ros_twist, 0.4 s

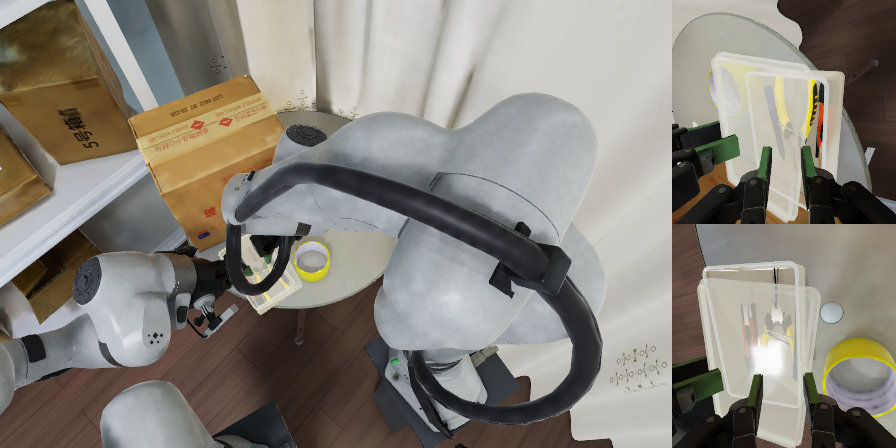R 329 -53 107, -3 31 -95, 9 -95 -31, 40. L 319 33 103, 6 -59 -80, -7 80 -59, 30. Camera -84 33 988, 41 -24 -88, -50 -87 0

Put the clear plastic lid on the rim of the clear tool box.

right_twist: {linear: {x: 0.002, y: 0.023, z: -0.002}, angular: {x: 0.00, y: 0.00, z: -0.02}}
right_gripper: {position: 0.040}
left_twist: {linear: {x: 0.001, y: 0.023, z: -0.002}, angular: {x: 0.00, y: 0.00, z: 0.00}}
left_gripper: {position: 0.030}
